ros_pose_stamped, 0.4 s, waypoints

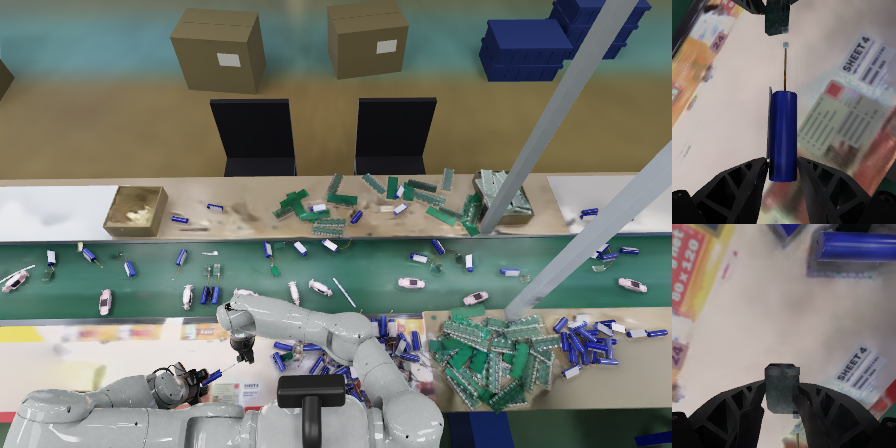R 267 243 63, -18 11 -98, -88 -47 11, 24. L 184 350 75, 32 -16 -93, -82 -53 -19, 21. Camera -89 -37 1340, 55 -2 -83, -2 -100 1
right_pose: {position: {x: 0.2670, y: 0.2432, z: 0.0628}, orientation: {x: 0.850, y: -0.516, z: -0.107, w: 0.002}}
right_gripper: {position: 0.0238}
left_pose: {position: {x: 0.1839, y: 0.3502, z: 0.0752}, orientation: {x: -0.856, y: 0.484, z: -0.181, w: 0.011}}
left_gripper: {position: 0.0208}

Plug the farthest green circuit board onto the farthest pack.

right_pose: {position: {x: 0.2669, y: 0.2428, z: 0.0622}, orientation: {x: 0.850, y: -0.516, z: -0.106, w: 0.002}}
right_gripper: {position: 0.0197}
left_pose: {position: {x: 0.1905, y: 0.3409, z: 0.0746}, orientation: {x: -0.854, y: 0.487, z: -0.182, w: 0.013}}
left_gripper: {position: 0.0000}
